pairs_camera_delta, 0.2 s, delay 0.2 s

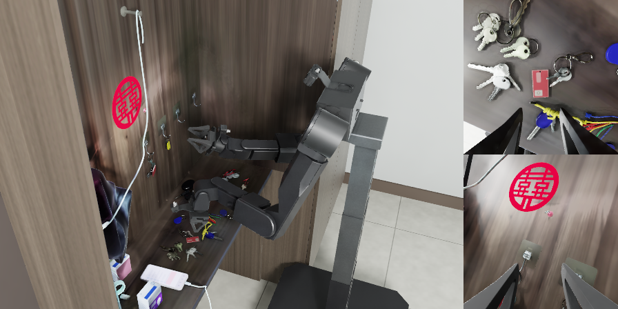R -153 -74 1853, -86 -29 -42, -1 -82 58, 47. L -137 271 1877, -17 83 54, -17 -56 81, 42. Camera 1355, 0 -83 -56

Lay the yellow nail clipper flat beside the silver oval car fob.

R: position x=-24 y=+33 z=+61 rotation rx=-14.4 ry=+12.9 rz=-2.2 grip=+1 | L: position x=+0 y=+0 z=+0 grip=-1
